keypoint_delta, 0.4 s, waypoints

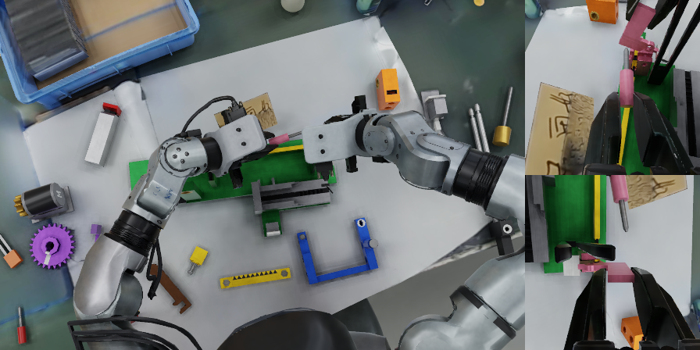R 105 722 195, -38 89 26, -13 -33 93, 20. L 12 736 183, 79 54 29, 31 6 -95, 11. Camera 824, 0 98 18, 100 0 0

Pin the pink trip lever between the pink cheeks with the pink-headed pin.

R500500500497493518503506482 L512504507492512487502514467
